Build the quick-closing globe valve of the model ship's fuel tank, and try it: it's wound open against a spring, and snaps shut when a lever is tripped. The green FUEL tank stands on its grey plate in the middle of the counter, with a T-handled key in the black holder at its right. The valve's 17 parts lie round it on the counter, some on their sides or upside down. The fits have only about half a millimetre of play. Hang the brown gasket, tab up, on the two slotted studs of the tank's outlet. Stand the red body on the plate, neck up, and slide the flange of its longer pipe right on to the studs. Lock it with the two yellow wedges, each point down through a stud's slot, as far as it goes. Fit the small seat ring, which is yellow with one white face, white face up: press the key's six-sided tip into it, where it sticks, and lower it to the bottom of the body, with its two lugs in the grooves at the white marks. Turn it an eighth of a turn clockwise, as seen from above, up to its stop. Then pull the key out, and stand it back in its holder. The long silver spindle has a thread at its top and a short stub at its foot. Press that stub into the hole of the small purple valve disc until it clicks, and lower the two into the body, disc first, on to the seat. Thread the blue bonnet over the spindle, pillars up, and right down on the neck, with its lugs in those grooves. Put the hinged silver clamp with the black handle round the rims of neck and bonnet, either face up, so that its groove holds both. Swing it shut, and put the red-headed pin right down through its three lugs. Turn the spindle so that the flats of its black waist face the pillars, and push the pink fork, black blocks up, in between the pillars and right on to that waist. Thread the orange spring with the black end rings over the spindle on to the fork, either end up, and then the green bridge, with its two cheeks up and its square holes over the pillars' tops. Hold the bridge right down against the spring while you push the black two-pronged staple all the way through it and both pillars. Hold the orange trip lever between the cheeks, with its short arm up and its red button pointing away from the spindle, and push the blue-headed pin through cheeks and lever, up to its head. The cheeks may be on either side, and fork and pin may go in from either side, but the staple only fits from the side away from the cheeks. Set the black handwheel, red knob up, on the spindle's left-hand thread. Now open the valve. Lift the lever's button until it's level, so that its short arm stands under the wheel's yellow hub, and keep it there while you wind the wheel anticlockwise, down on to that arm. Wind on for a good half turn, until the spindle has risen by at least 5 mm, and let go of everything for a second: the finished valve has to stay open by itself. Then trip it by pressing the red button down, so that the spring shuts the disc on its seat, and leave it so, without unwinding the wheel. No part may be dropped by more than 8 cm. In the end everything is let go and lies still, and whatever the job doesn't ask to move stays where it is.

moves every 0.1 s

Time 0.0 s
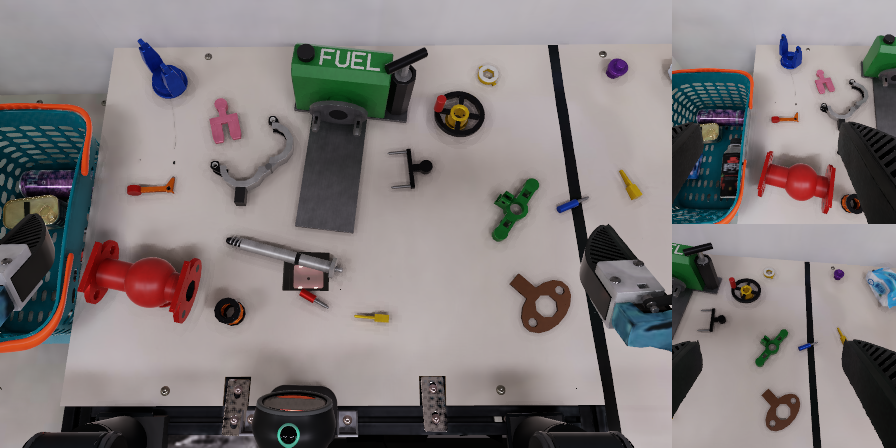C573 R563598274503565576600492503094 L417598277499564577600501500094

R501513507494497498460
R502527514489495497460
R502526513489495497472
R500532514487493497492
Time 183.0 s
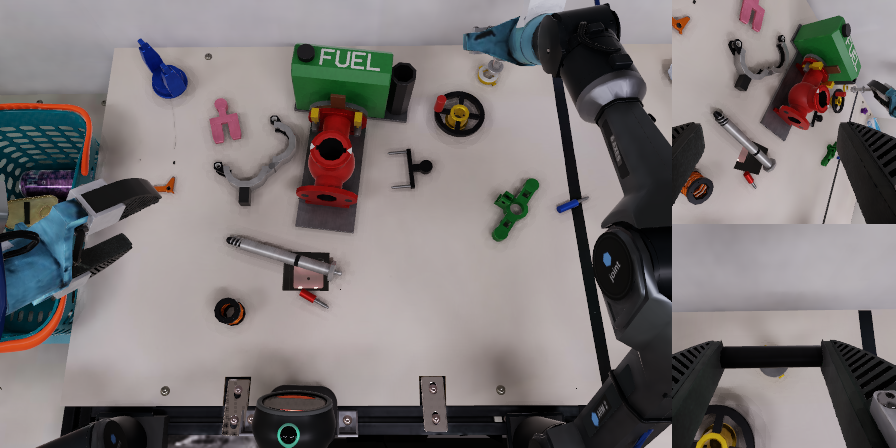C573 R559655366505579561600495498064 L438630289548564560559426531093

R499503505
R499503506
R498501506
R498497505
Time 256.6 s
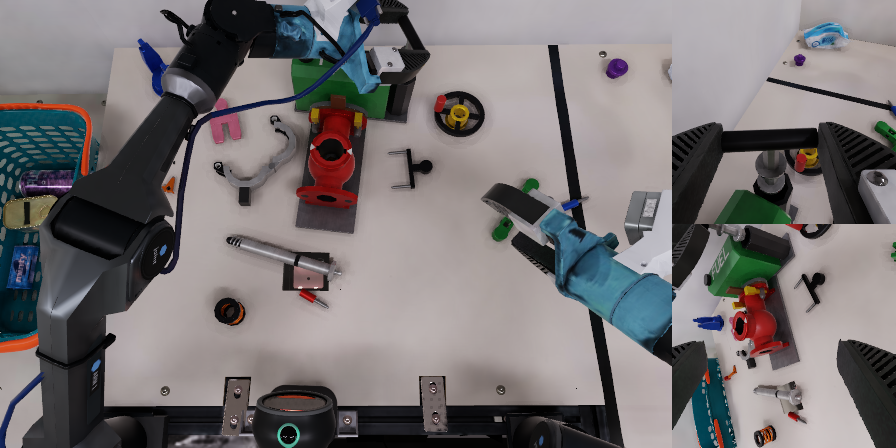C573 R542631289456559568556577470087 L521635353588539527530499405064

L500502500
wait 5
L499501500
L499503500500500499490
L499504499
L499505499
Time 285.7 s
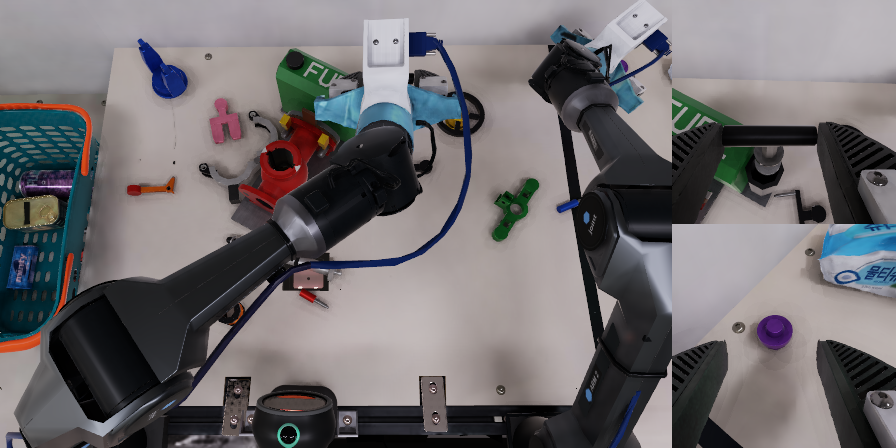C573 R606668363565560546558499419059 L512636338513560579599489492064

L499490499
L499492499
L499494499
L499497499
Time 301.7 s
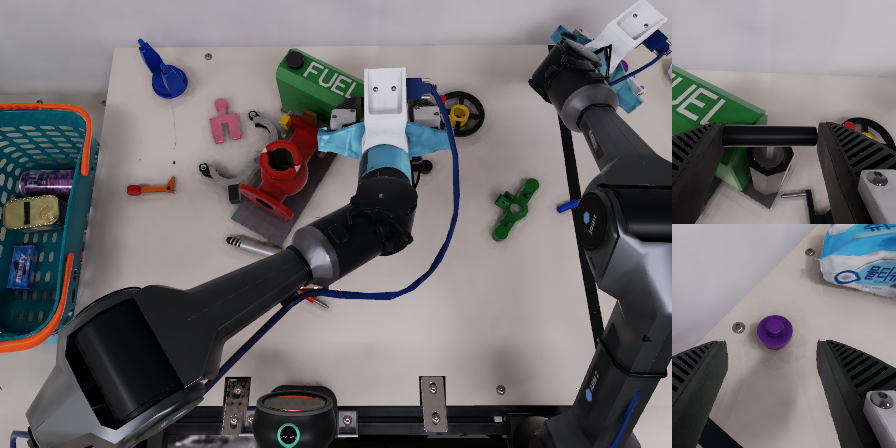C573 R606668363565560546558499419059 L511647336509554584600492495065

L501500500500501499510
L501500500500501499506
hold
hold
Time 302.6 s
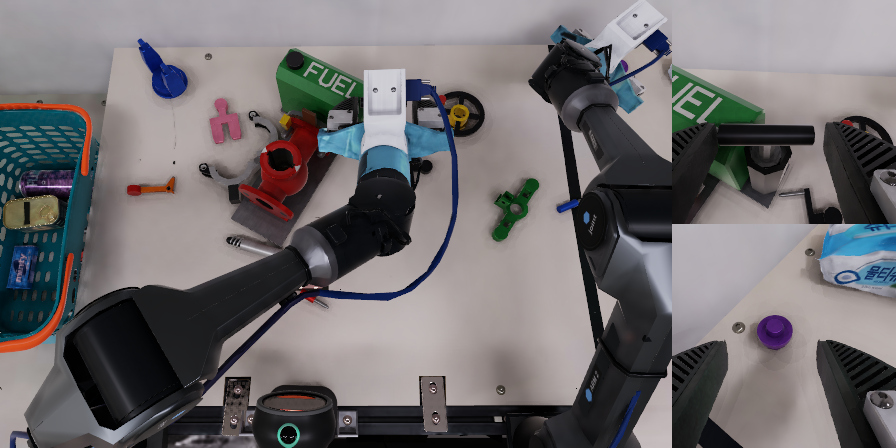C573 R606668363565560546558499419059 L511648336510554584599491494074

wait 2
L499497495
L498496492
L497496491
L498496491
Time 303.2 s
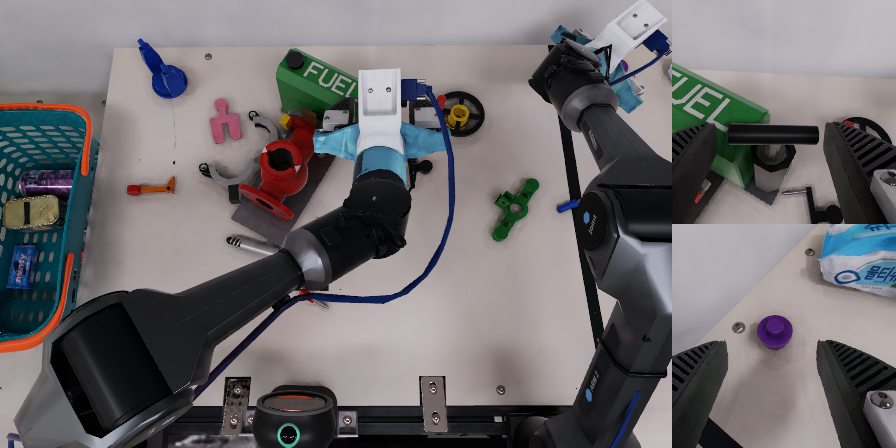C573 R606668363565560546558499419059 L510646335510553584599491494074

L500497490
L501496489
L501497489
L500497490
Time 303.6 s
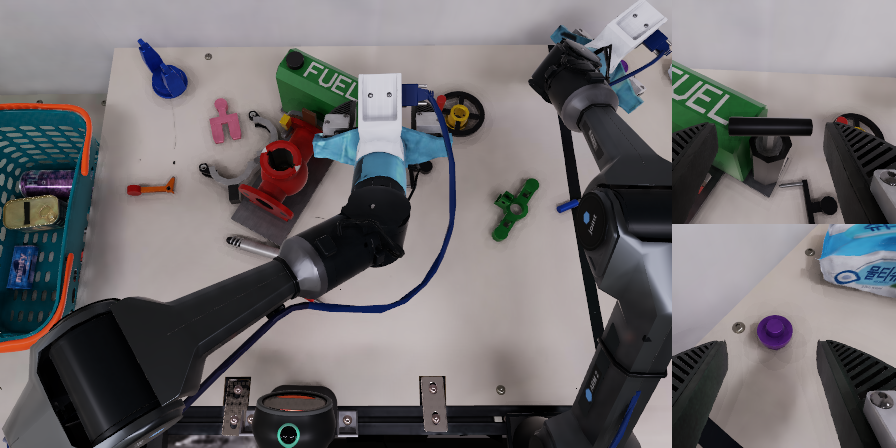C573 R606668363565560546558499419059 L510644332512553584599490493074

L499499493
L498500495
L497501497
L498501497
L498501497
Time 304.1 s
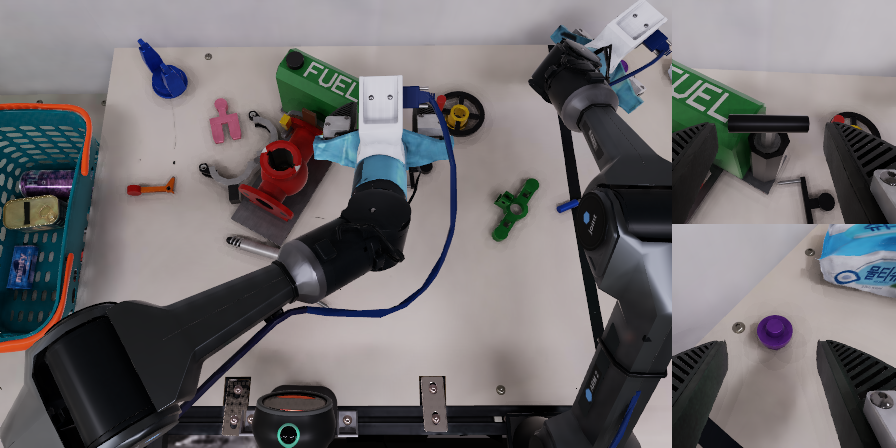C573 R606668363565560546558499419059 L511644332512553584599490492074

L498501497
L498501498
L499501499
hold
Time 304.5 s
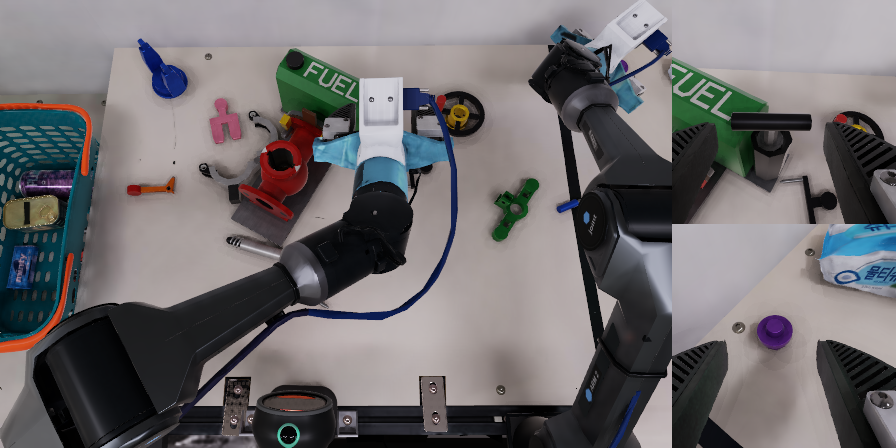C573 R606668363565560546558499419059 L510644331510553584599491493074

hold
L493497493498500501520
L487492486497500502520
L474490484494502504512
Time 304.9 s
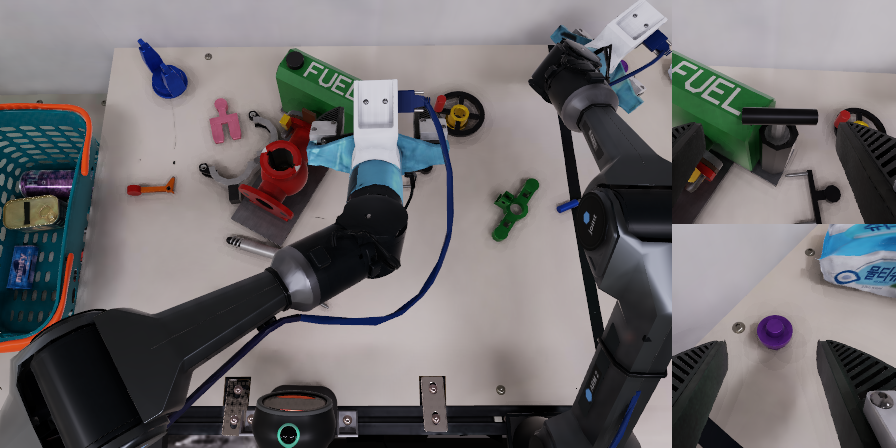C573 R606668363565560546558499419059 L507642328510555583599492494092

L466489484492503506500
L466492488492503506500
L464495490492504506500
L461496488491506506500
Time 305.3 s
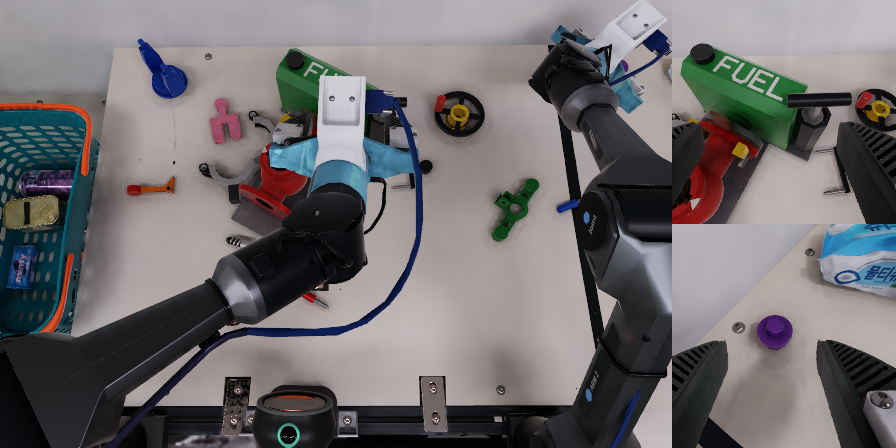C573 R606668363565560546558499419059 L496638323509562578600498491093

L460496487491507505500
L462498484490509504500
L465500482490511504500
L476502485492510502500
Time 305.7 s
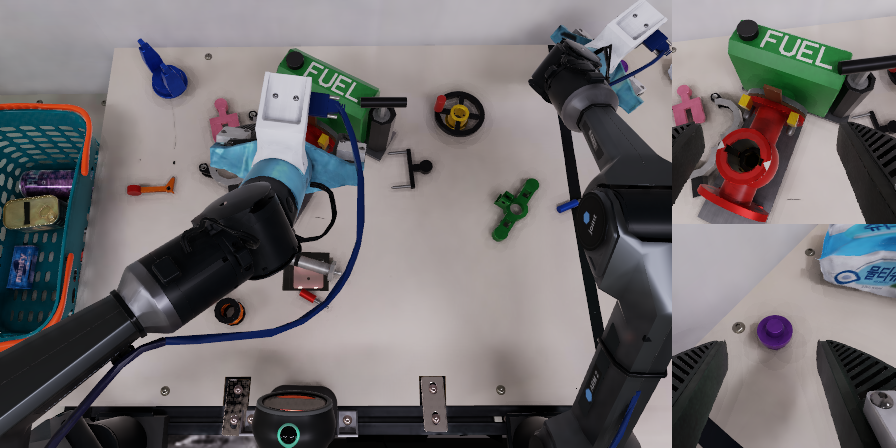C573 R606668363565560546558499419059 L481637317510572569598503483093

L480508487492512502500
L482513488492513502500
L486520490491515503500
L490524494491515503500
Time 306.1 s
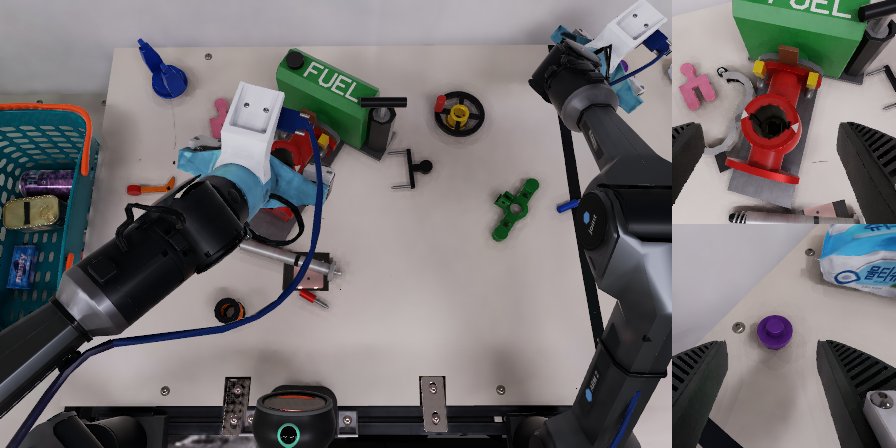C573 R606668363565560546558499419059 L474642312514580558595505470093

L496522499493513501500
L500518502495510500500
L503515504496508499500
L503516506496506499500
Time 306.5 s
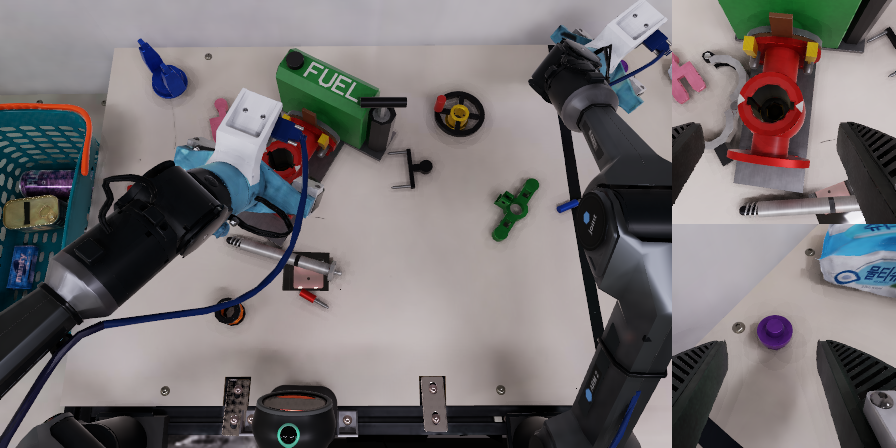C573 R606668363565560546558499419059 L472648311519584550591504459093

L502518507497506499500
L502518507497506499500
L502512507498504498500
L501511507499504498500
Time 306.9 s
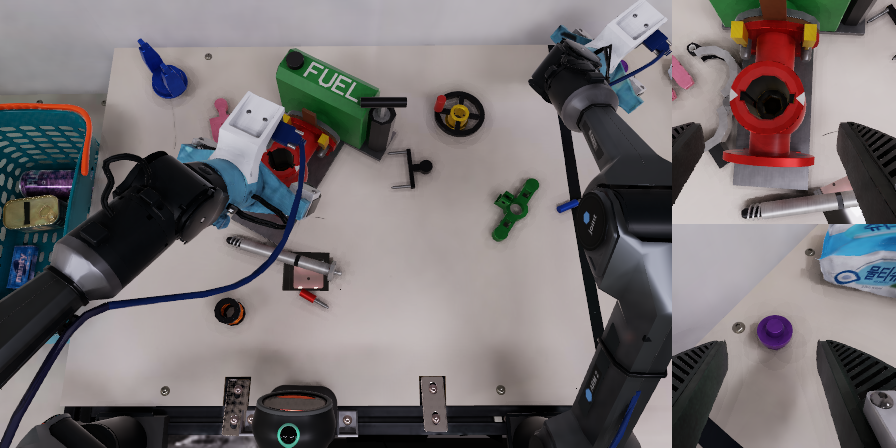C573 R606668363565560546558499419059 L472652311521587545588503453093

L501510508499503498500
L501511508499503498500
L502508508
L502508508500502498500
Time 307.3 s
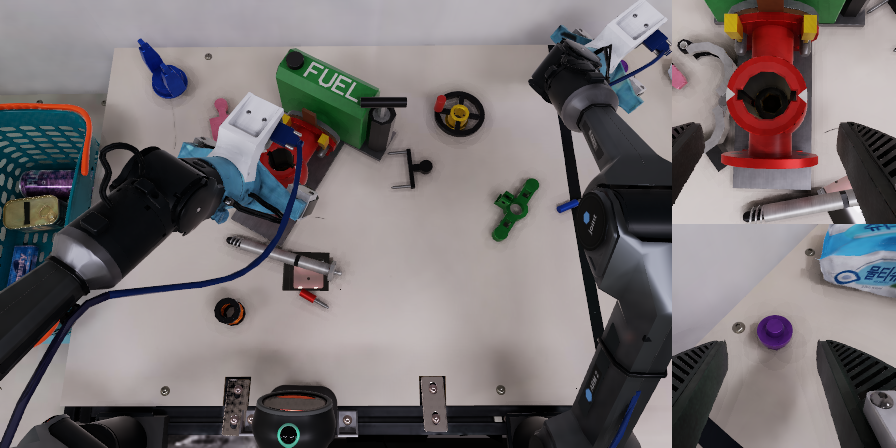C573 R606668363565560546558499419059 L471655312523588542587501450093

L501508508
L500510509500502498500
L500508508
L501506508
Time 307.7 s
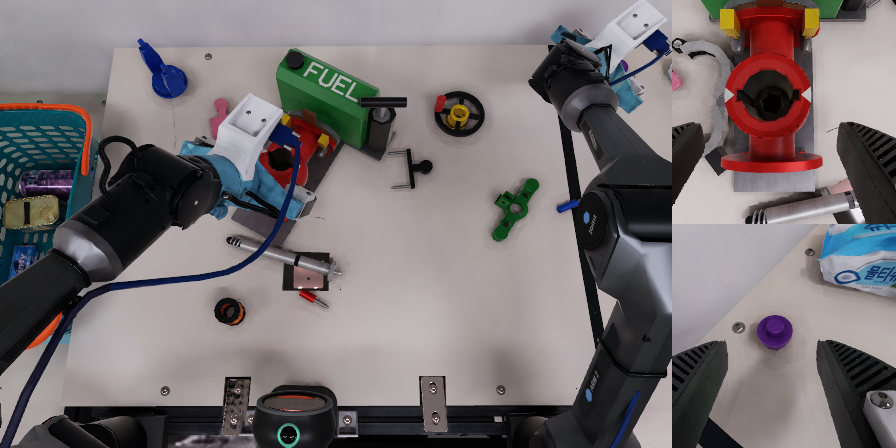C573 R606668363565560546558499419059 L471657312524588540585500448093

L502503507
L502502507
L502502507
L502502507
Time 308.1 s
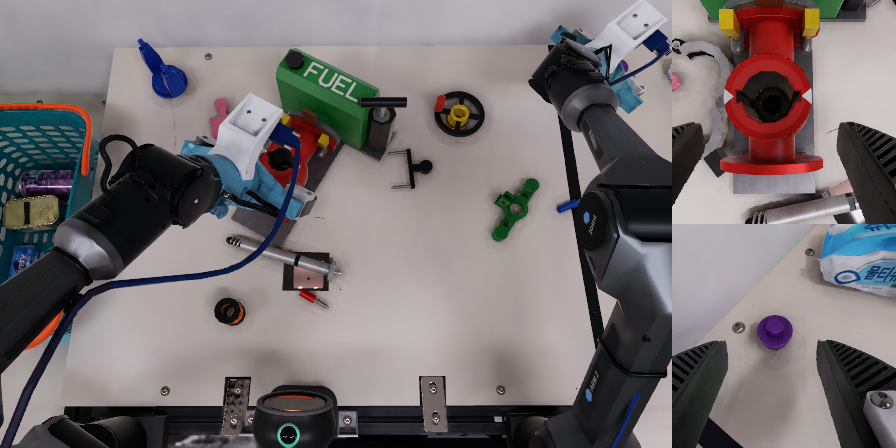C573 R606668363565560546558499419059 L471657313525588540585500448093

L501501506
L501500503
L500500502
hold
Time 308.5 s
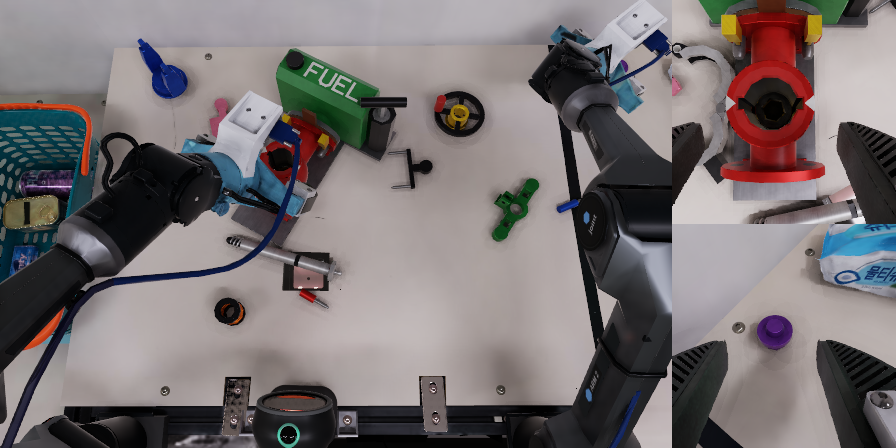C573 R606668363565560546558499419059 L471658314526587541586499448093

hold
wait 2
L503507504
L506514509
L505512508
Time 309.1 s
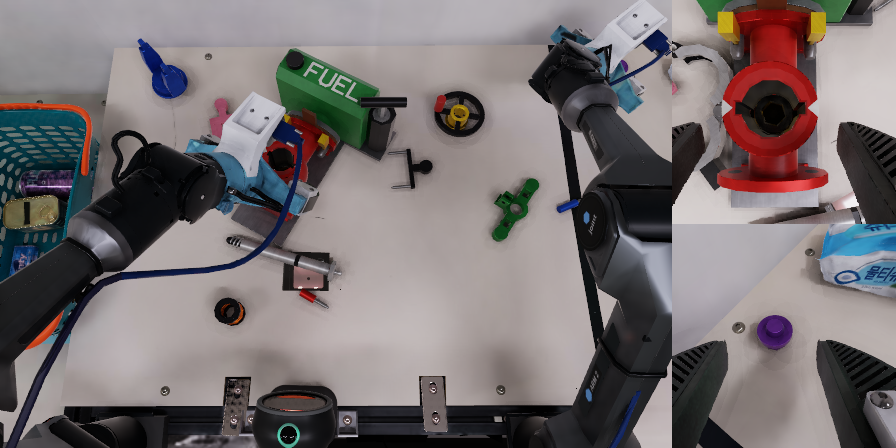C573 R606668363565560546558499419059 L472661315525588541586499448093

L506512509
L506509510
L507509510
L505505508
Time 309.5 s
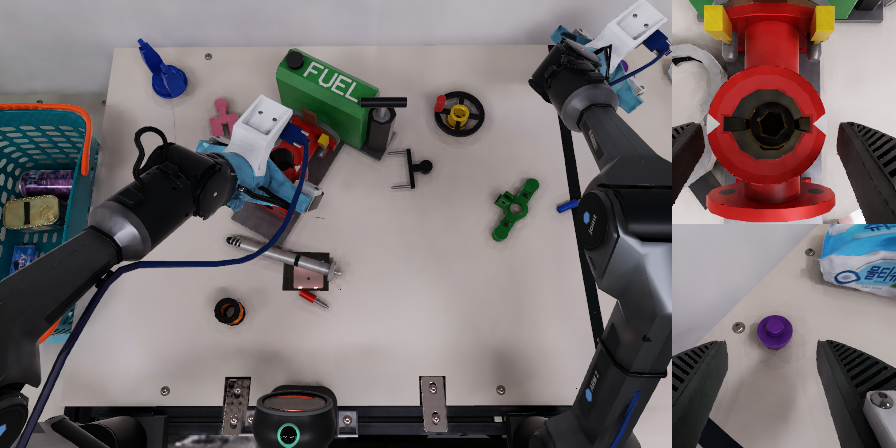C573 R606668363565560546558499419059 L473666317525588540586499448093

L505503507
L505502507
L505503507
L504502505
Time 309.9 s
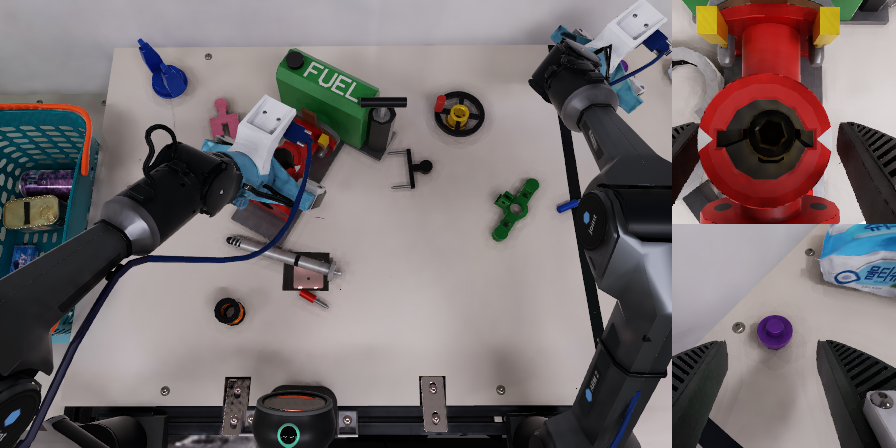C573 R606668363565560546558499419059 L474668318525588540586499449093

L504502505
L504502506
L504502506
L503500505
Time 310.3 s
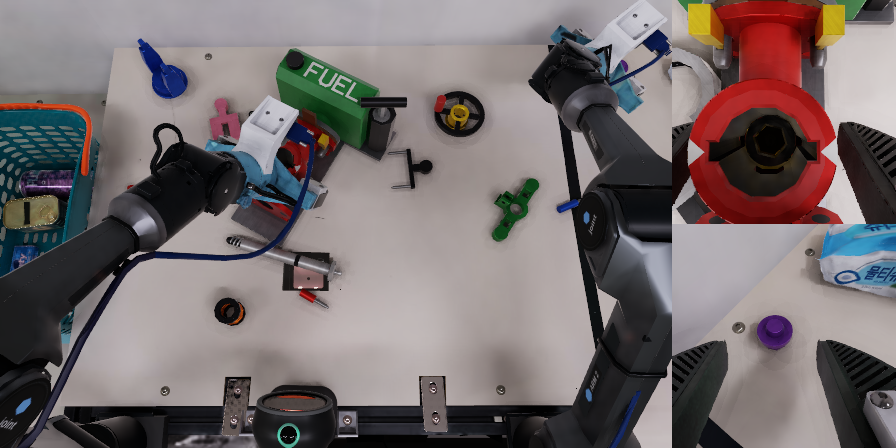C573 R606668363565560546558499419059 L475670319525588540586499448093

L502498503
L502496503
L502496503
L502497502
L502497502
L501497502
L501498501
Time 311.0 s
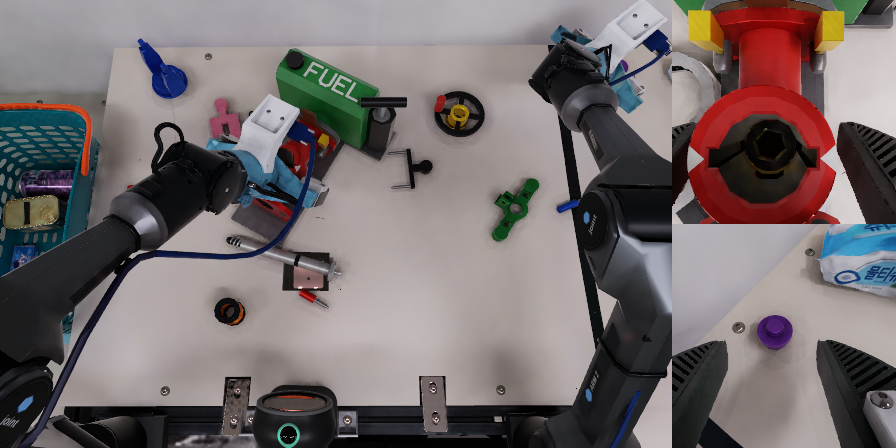C573 R606668363565560546558499419059 L475669320525588541586499448093

hold
hold
L500499500501500500460
L500499500501500500460
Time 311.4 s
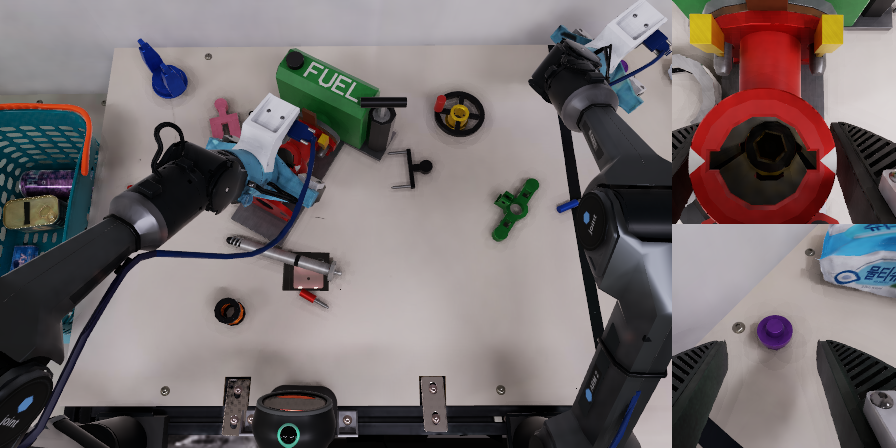C573 R606668363565560546558499419059 L475669320526587541586499448076

L500500500500500500460
L499500500500501500460
L499500500500501500460
L500500499500501500460
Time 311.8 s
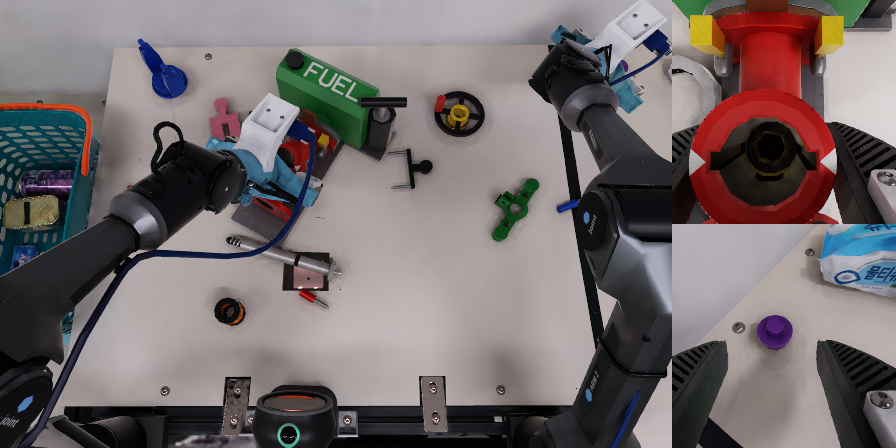C573 R606668363565560546558499419059 L475669320526587541586499448072

hold
hold
hold
hold
L502500500500499500490
